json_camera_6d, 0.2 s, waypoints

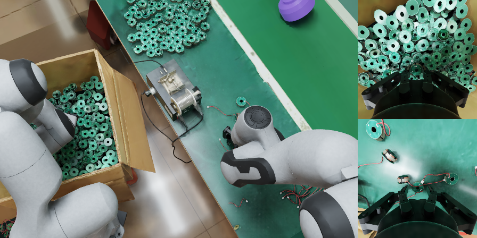R 201 101 1193, 0 32 95, 74 64 -22, 56. L -449 61 1376, 0 32 95, -19 93 -31, 32. Camera 1192, 0 -32 -95
{"right": {"position": [0.201, 0.101, 1.193], "rotation": [0.677, -0.697, 0.238, 0.736, 0.640, -0.220], "gripper": 0.056}, "left": {"position": [-0.449, 0.061, 1.376], "rotation": [0.982, 0.180, -0.061, -0.190, 0.930, -0.315], "gripper": 0.032}}

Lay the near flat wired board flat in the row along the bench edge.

{"right": {"position": [0.201, 0.104, 1.195], "rotation": [0.698, -0.680, 0.226, 0.716, 0.661, -0.223], "gripper": 0.054}, "left": {"position": [-0.449, 0.061, 1.383], "rotation": [0.981, 0.186, -0.059, -0.195, 0.929, -0.314], "gripper": 0.001}}
